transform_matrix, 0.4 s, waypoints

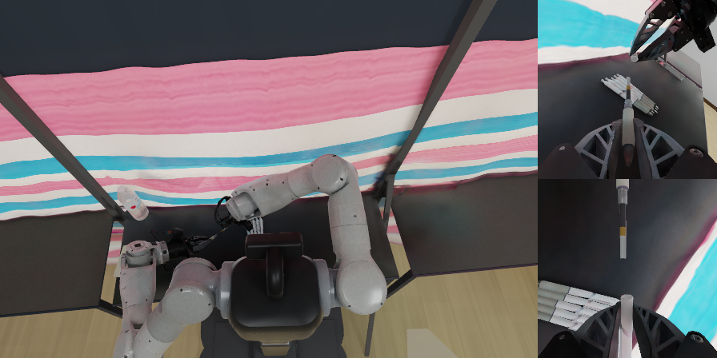R 351 137 117, 22 20 -95, 75 59 30, 10. L 268 255 90, 38 -85 -37, -71 -52 47, 10. Camera -189 2 1287, 52 1 -85, -1 -100 -2
right matrix: -0.623 0.750 0.222 0.351 0.782 0.591 0.197 0.137 0.017 0.296 -0.955 0.117; gripper: 0.010
left matrix: 0.596 -0.709 0.377 0.268 -0.084 -0.522 -0.849 0.255 0.798 0.474 -0.371 0.090; gripper: 0.010

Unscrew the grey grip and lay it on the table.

right matrix: -0.623 0.750 0.222 0.351 0.782 0.591 0.196 0.137 0.016 0.296 -0.955 0.117; gripper: 0.000
left matrix: 0.325 -0.787 0.525 0.242 -0.283 -0.610 -0.740 0.282 0.902 0.092 -0.421 0.031; gripper: 0.000
